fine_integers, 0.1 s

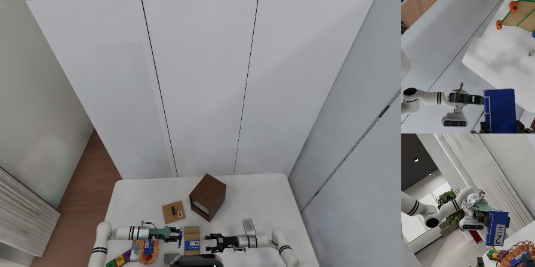R 237 -52 228, 0 100 0, 87 -1 -50, 57. L 275 89 250, 1 -96 -26, 78 17 -60, 42. Camera -48 -35 1271, 69 -1 -72, -4 -100 -3
23732,-5169,22757,-14181,-8159,-8194,5713,27541,8900,25005,9200,19391,-14726,4171

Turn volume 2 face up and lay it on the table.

23735,-5179,22767,-14181,-8152,-8197,5756,26980,5483,27475,9213,16507,-15792,2878
